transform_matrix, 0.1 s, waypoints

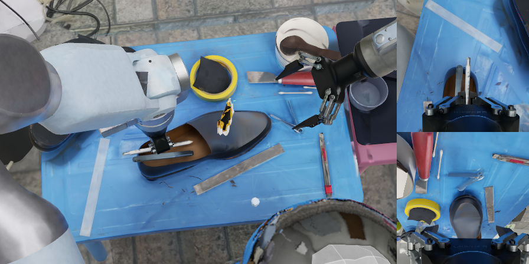R 410 -168 103, -1 75 -66, -100 0 1, 103. L 398 83 69, -1 1 -100, 99 14 0, 8. Camera 32 96 1202, 31 -8 -95, -25 -97 0
right matrix: -0.005 -1.000 -0.011 0.410 -0.664 -0.004 0.748 -0.168 -0.748 0.011 -0.664 0.103; gripper: 0.103
left matrix: -0.144 0.990 -0.006 0.398 0.989 0.144 0.014 0.083 0.015 -0.004 -1.000 0.069; gripper: 0.008

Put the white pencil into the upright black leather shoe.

right matrix: -0.013 -1.000 -0.009 0.410 -0.664 0.002 0.748 -0.168 -0.748 0.016 -0.664 0.103
left matrix: -0.147 0.989 -0.005 0.399 0.989 0.147 0.010 0.081 0.011 -0.004 -1.000 0.066; gripper: 0.000
